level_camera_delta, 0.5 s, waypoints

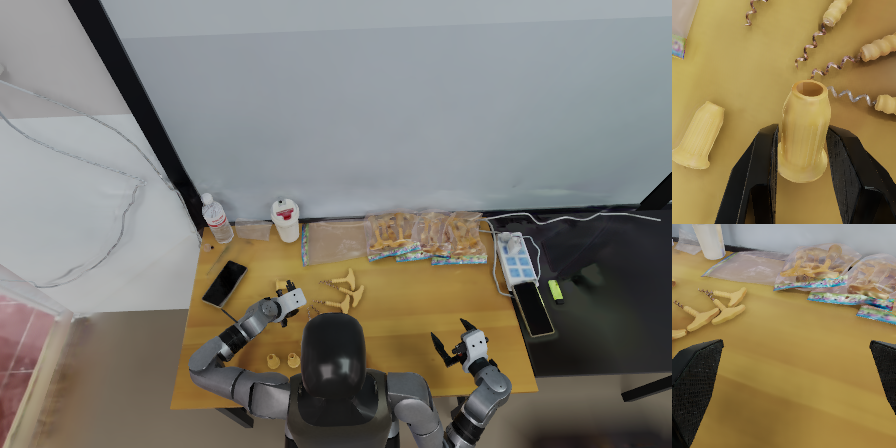R 259 970 340, -40 26 88, 91 2 41, 82. L -144 1090 457, 40 80 45, 42 27 -86, 25. Camera 1152, -2 82 57, 100 2 0

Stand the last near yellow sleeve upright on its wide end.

R500500500 L553471408530479434490
